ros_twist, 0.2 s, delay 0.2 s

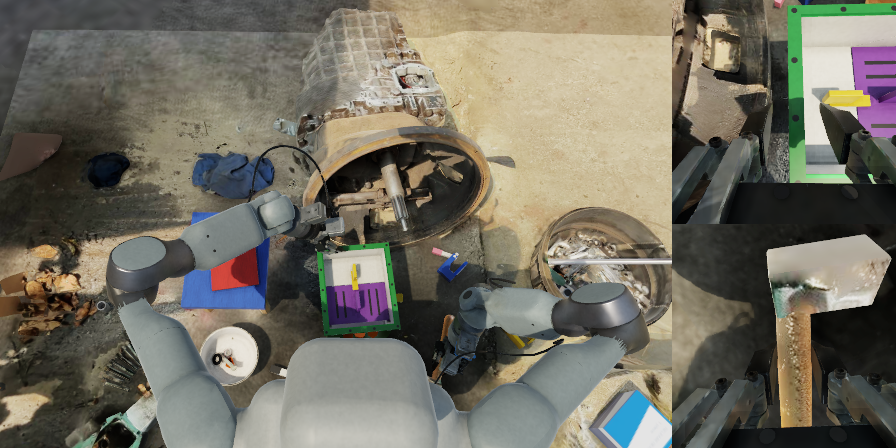R 187 -251 64, -40 22 -89, 35 94 7, 27. L 506 18 211, 6 -54 -84, -99 -11 0, 41. Camera 7 17 1583, 38 1 -93, 2 -100 -1

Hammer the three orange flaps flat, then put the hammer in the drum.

right_twist: {linear: {x: -0.001, y: 0.050, z: 0.014}, angular: {x: 0.02, y: -0.03, z: -0.27}}
right_gripper: {position: 0.000}
left_twist: {linear: {x: 0.000, y: 0.000, z: 0.000}, angular: {x: 0.00, y: 0.00, z: 0.00}}
left_gripper: {position: 0.040}
